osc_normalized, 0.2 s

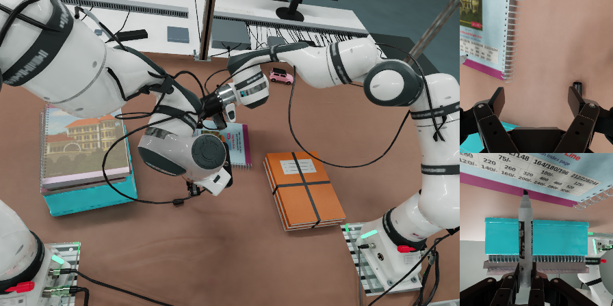R 429 160 124, -28 90 -34, -95 -30 0, 16. L 223 118 110, 42 1 -91, -91 -7 -42, 79. Camera -251 201 865, 58 -23 -78, -14 -97 18

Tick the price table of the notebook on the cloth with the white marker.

[-0.003, 0.001, 0.002, 0.000, 0.000, 0.000, 1.00, 0.208, -0.196, -0.056, 0.011, -0.238, -0.127, -0.77]
